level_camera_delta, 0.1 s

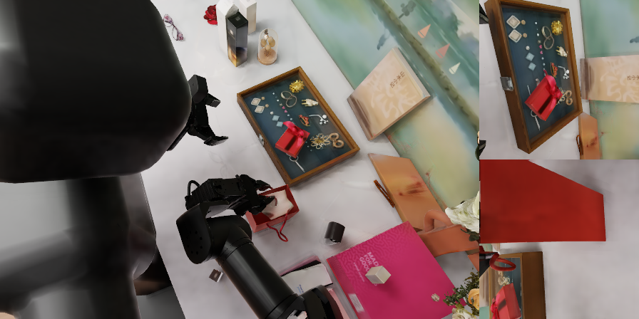R 70 795 231, 66 71 24, -34 0 94, 25. L -37 768 425, 80 58 15, 20 -2 -98, 107. Camera 936, 0 93 38, 100 0 0

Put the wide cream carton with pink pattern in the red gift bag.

R491487497500500500501 L491504509503505506494
